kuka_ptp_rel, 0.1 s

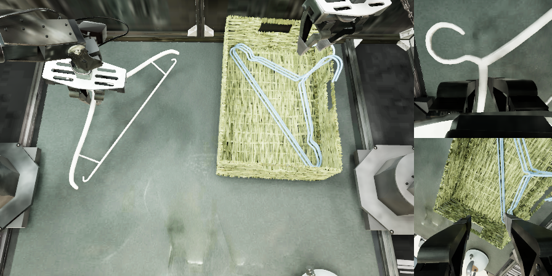R joints -47 -10 8 13 83 19, 210 -206 269, -5 29 -96, 38 -88 -28, 39. L joints 32 1 26 10 71 -59, 182 237 107, 4 16 -99, -3 -99 -16, 11. Camera -117 -18 710, 33 -1 -94, 1 -100 1

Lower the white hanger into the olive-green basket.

R: PTP_REL {A1 0.90, A2 -0.55, A3 0.26, A4 0.16, A5 -0.89, A6 1.67}
R: GRIP(39.7)
L: PTP_REL {A1 -1.31, A2 -0.04, A3 -1.33, A4 1.38, A5 1.33, A6 4.12}
L: GRIP(0.0)
